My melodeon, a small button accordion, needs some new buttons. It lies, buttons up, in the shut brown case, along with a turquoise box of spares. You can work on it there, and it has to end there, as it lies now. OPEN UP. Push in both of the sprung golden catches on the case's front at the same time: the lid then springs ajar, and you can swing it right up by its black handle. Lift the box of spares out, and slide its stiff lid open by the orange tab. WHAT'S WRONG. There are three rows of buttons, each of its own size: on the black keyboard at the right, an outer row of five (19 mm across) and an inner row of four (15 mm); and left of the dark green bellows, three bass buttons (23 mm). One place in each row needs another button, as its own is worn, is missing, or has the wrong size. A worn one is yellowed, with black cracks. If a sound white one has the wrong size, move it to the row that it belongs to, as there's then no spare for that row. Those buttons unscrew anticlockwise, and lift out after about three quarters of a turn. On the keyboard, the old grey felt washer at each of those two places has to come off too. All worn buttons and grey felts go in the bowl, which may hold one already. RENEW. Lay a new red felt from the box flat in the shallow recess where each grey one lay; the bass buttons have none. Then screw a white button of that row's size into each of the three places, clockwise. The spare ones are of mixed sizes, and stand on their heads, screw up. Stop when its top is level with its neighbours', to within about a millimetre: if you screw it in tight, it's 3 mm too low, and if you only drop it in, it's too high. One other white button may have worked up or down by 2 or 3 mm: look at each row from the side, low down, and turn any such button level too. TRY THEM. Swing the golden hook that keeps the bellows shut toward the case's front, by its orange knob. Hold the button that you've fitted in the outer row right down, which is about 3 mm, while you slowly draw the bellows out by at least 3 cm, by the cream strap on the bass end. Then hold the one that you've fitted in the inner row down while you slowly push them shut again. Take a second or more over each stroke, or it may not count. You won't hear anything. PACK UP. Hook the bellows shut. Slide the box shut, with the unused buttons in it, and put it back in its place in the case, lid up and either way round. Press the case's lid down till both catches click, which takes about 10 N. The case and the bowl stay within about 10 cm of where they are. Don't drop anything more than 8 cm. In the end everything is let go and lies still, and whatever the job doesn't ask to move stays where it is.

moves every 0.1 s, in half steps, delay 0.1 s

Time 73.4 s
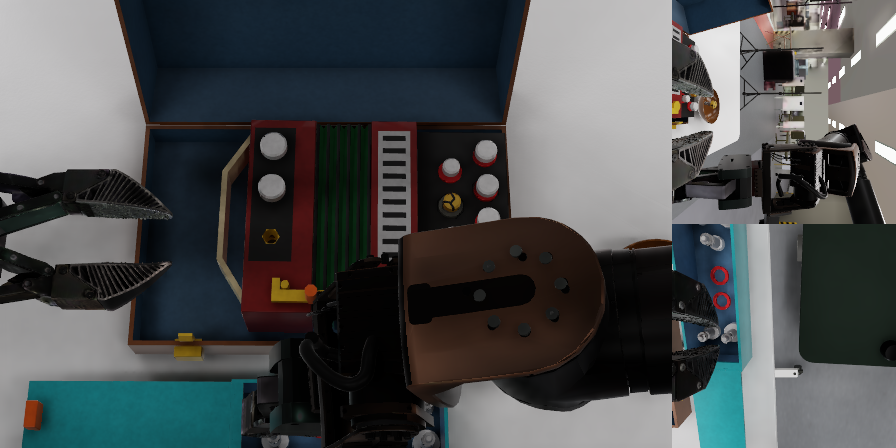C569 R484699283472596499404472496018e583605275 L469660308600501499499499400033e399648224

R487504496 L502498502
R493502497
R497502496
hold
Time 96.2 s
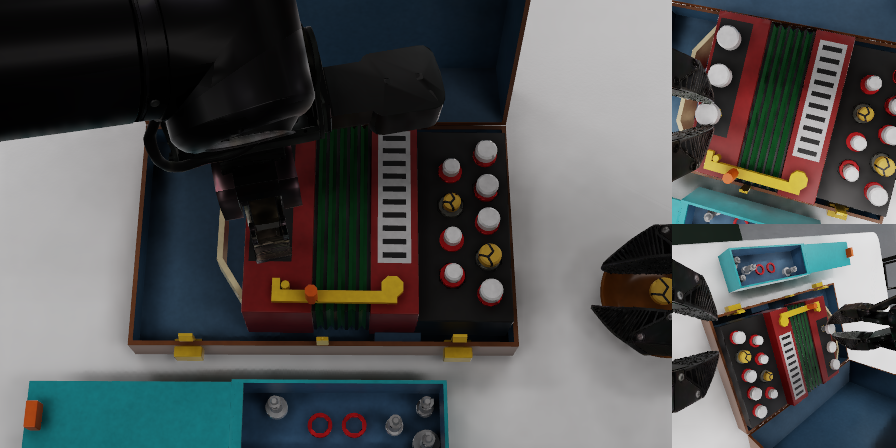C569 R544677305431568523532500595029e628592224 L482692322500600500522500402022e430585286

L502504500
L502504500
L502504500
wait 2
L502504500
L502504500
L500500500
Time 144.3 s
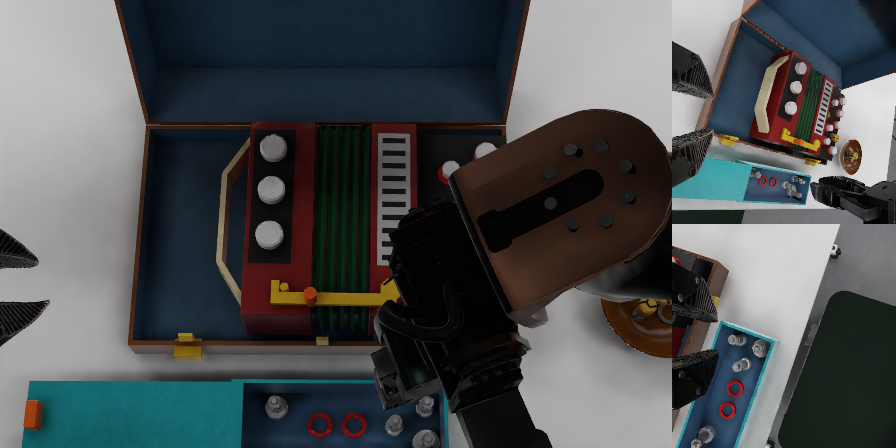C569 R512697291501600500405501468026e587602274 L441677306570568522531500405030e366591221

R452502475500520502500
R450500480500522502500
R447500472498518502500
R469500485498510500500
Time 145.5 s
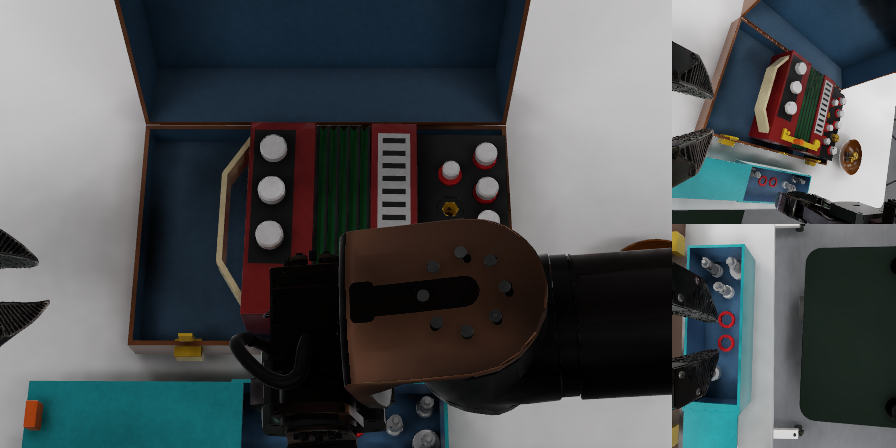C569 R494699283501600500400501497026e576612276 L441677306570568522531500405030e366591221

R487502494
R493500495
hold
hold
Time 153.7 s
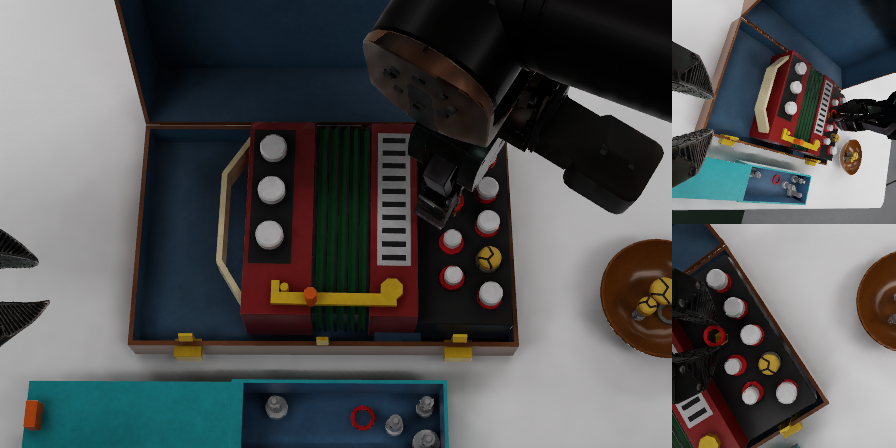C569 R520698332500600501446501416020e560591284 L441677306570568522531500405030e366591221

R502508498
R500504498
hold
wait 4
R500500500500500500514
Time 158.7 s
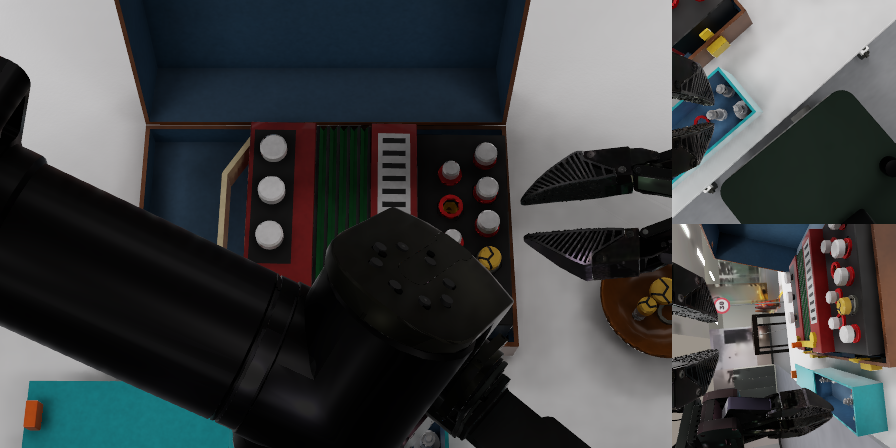C569 R529663313404527501496491400026e618602245 L509698284501600499432500426018e439594286

R508486485509498521500 L498500500500564500500
R512492484507500521500 L489500506503560504500
R507498491502500512500 L489500510503532504500e486496500
R505498493504500510500 L493500505500528502500e482510499
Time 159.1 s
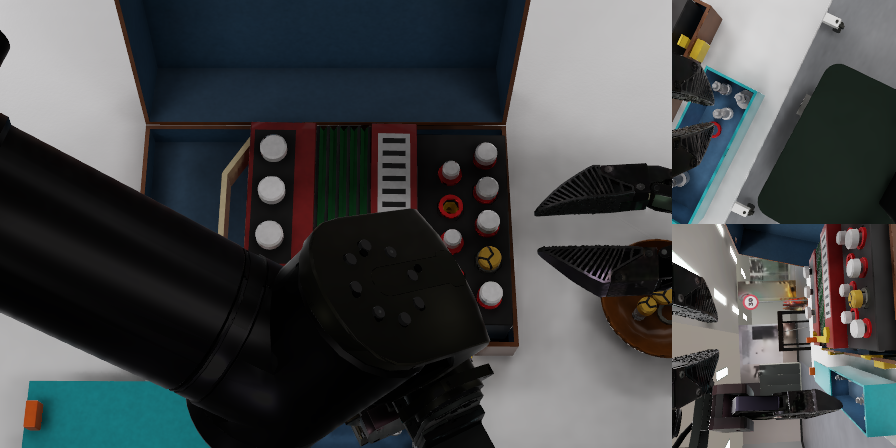C569 R531661310401514501498495400026e617608243 L507698285499600501409500460018e438585287

R505492493506500513500 L500502498498536498500
R508498489504500515500 L498502500500540500500
R508498487504500515500 L495500507502540502500
R506500489504500514500 L497500507502538502500e488510500
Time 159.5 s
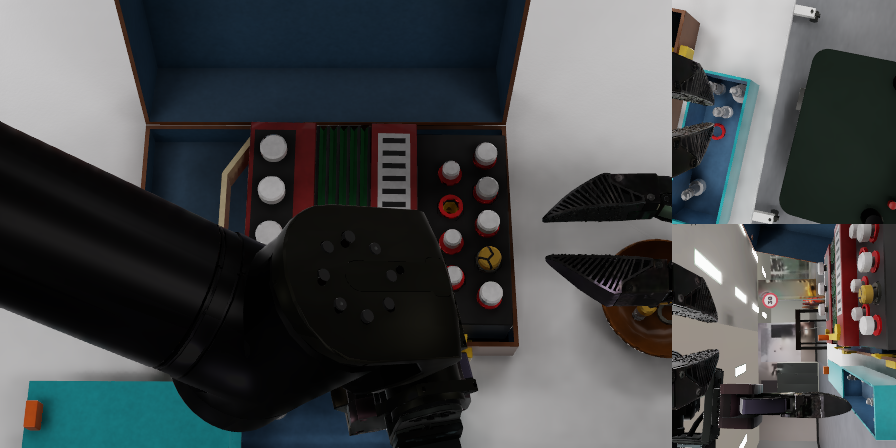C569 R532659308400503502498499400026e616611243 L508698284500600500401500486017e436585287

R503500495503500506500 L497498507500522500500e486518498
L502502498
hold
hold
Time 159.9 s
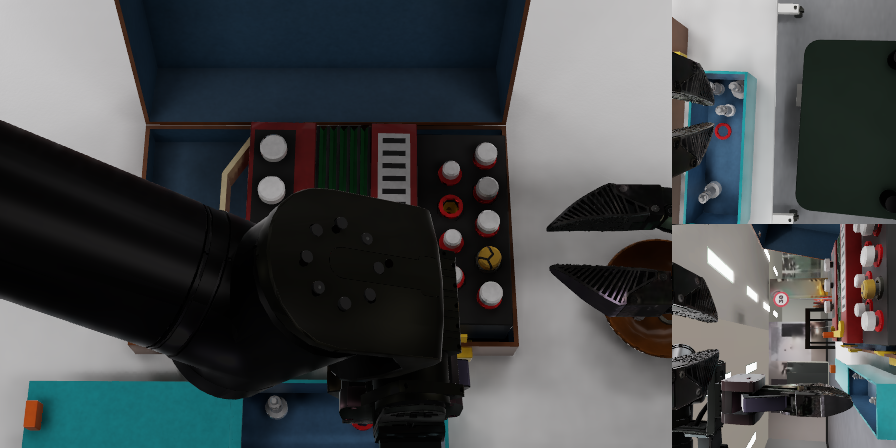C569 R532660307400500501499500400026e615613243 L507698285500600500400500496017e434586287

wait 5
L502504500
L502508500
L502518500
L502524500e496540499
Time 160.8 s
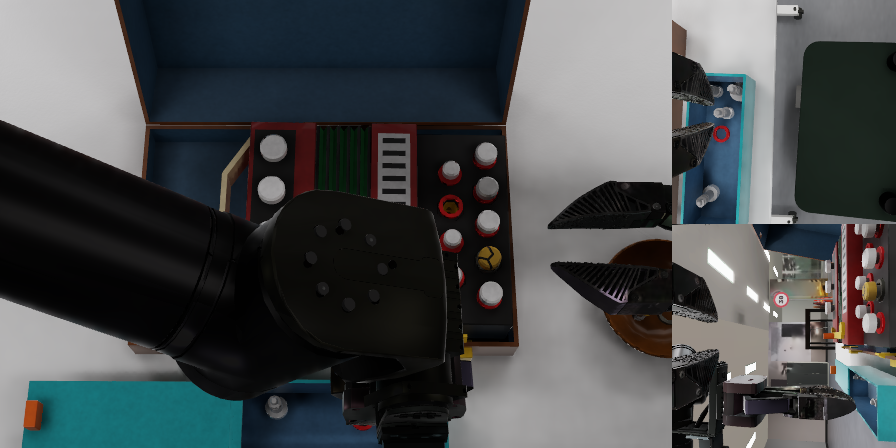C569 R532659308400500502498500400026e615613243 L508699285501600500400501496017e435588287

L500522500e489546498
L501520496
L500516500
L498516500
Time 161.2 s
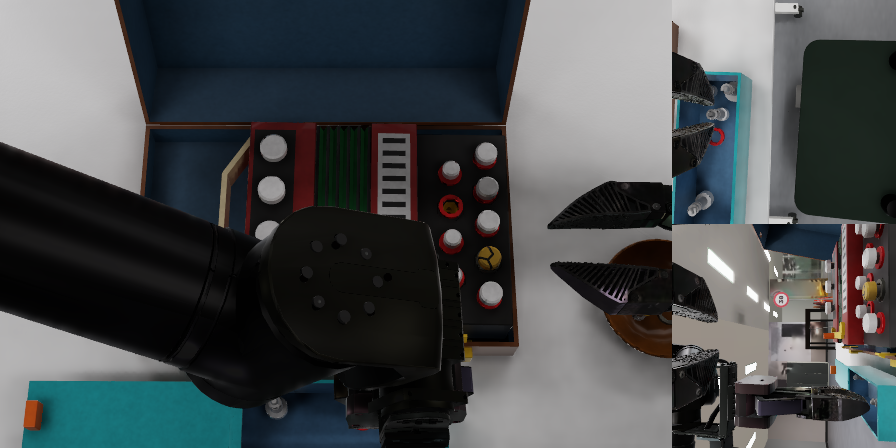C569 R532659308400500502498500400026e615613243 L508704285501600500400501496017e434594286

L498516500e493530495
L498512498e489534494
L499510496
L500506498500500500482
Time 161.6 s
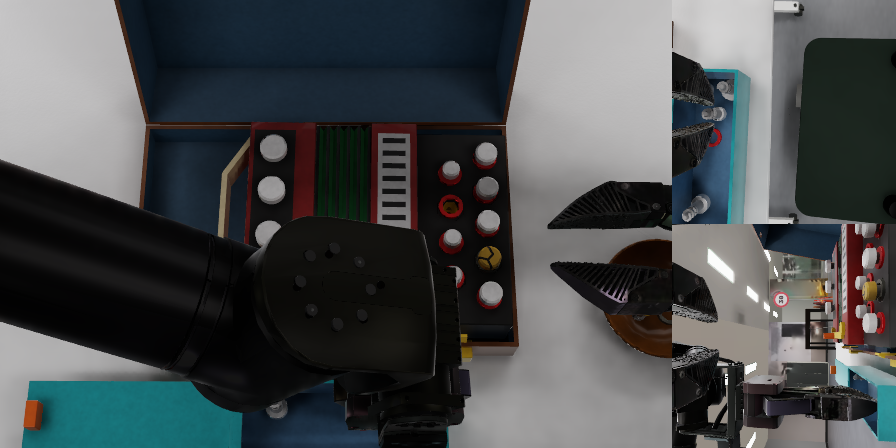C569 R532659308400500502498500400026e615613243 L508706285500600500400500496017e433598285

L498502502502500502482
L498500502502500502488
L498502500500500500490
L498502498500500500490
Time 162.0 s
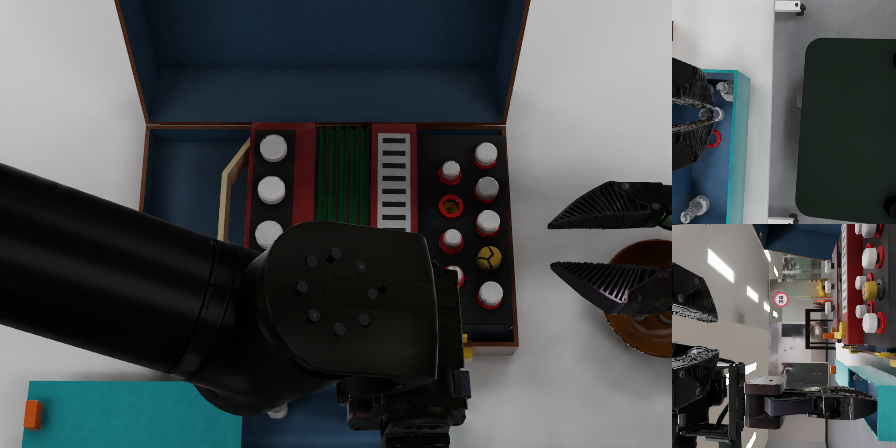C569 R532659308400500502498500400026e615613243 L508706285500600500400500496011e433598285

L498502500500500500490
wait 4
L498486500
L498470500
L502448502
L505436503e478484500
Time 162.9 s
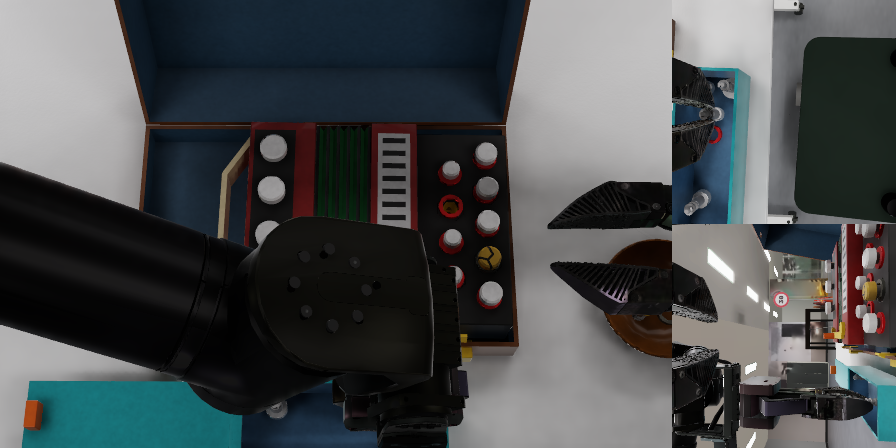C569 R532659308400500502498500400026e615613243 L507702285500600500400500496011e429597285

L507440505501502484490e444492491
L509450505501502465490
L501458504498500462490
L501456508500500462490
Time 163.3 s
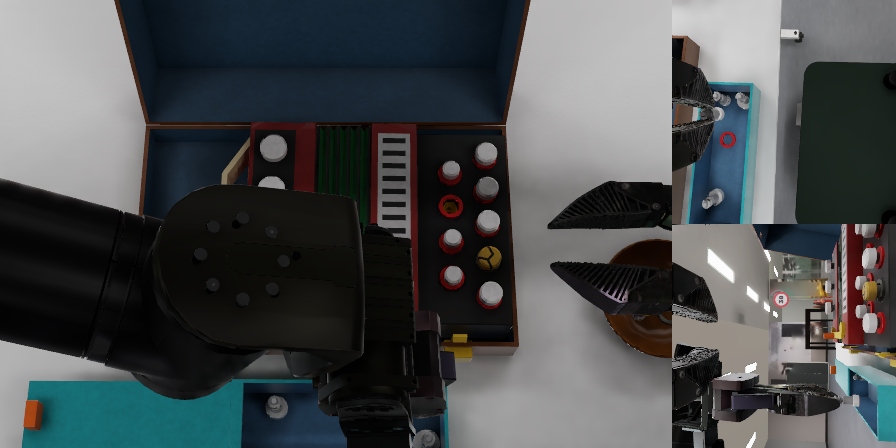C569 R532659308400500502498500400026e615613243 L508693286515599500401515496011e419595283

L500456512500502462490
L498458512500502462490
R490500500 L499460518502500461490
R478500500 L499460516500500462490
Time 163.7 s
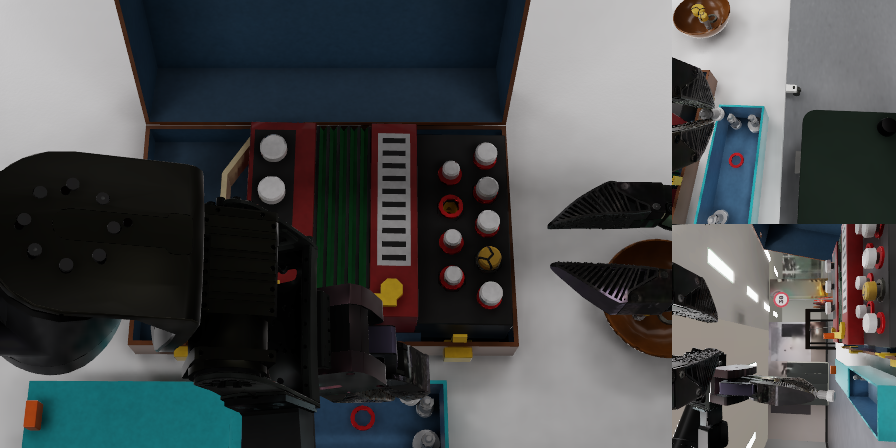C569 R532660308400501502498500400026e615613243 L509684288545589500411545497011e401595274

R473500498 L496462515500500462490
R473500496 L493464521502500461490
R473502496 L494466523500500462490
R471502498 L494468525500500462490
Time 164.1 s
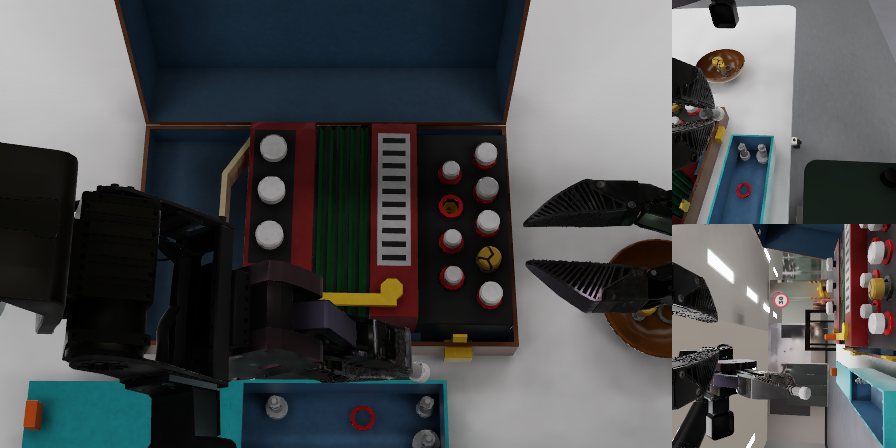C569 R527659308400501502498501400026e615613243 L509677290566575499425566498011e391596267

R475502498 L492470528500498462490e473524468
R479500497 L490472528500498464490e479526473
R483502497 L491472530500498462490
R486502498 L493472530500500462490
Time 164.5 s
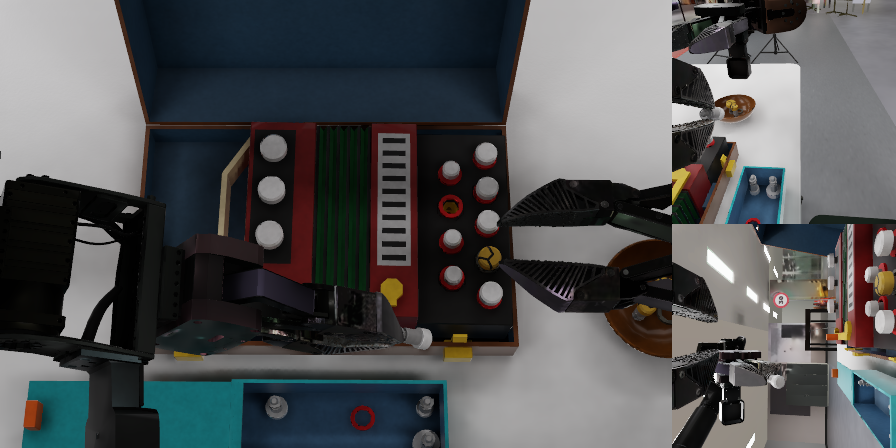C569 R523659308400500502498501400026e614614244 L508669296587549499451587499011e386600261

R491502497 L489476532500500464490
R495502497 L491476534500500464490
L493478533500498464490
L491480534500498464490
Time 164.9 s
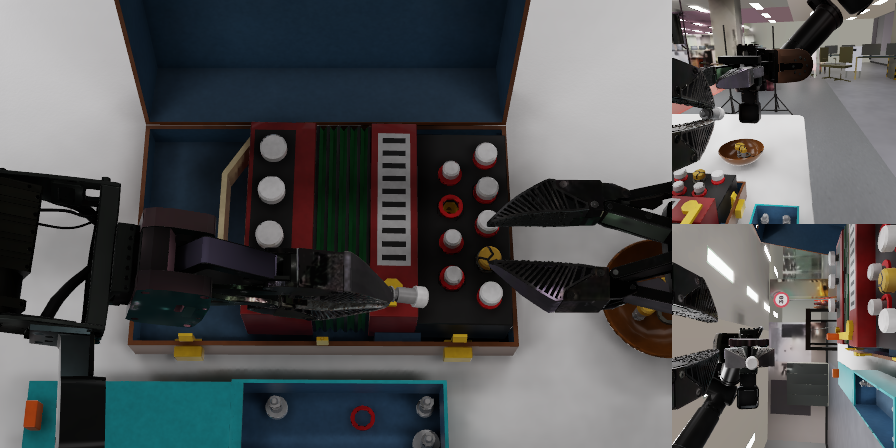C569 R522659308400500502498501400026e614614245 L506663302597523499477597499011e387605261

L491484534500500462490
L492486538502500461490
L496496523501498480490
R492500499 L500502510
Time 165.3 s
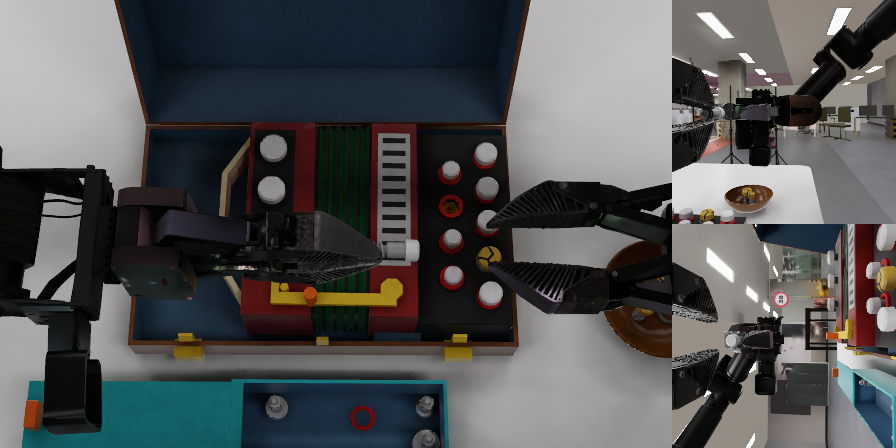C569 R522659308400500502498500400026e614614245 L504660307600501499499600500011e391610263

R486500500 L503496504
R480500499 L503494504
R480500501 L503494504
R482498501 L503494504
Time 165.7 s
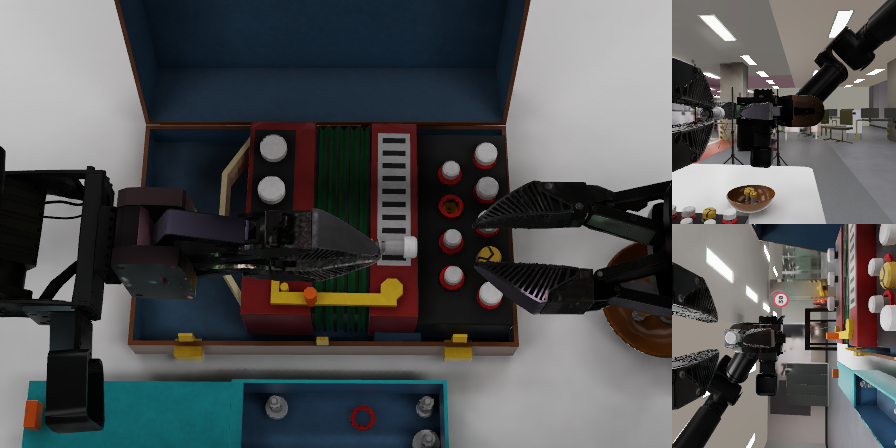C569 R518660308400500502498500400026e613614246 L504660307600500499500600499010e392610263

R486498500 L500496502
R488498500
R488500500
R486500500
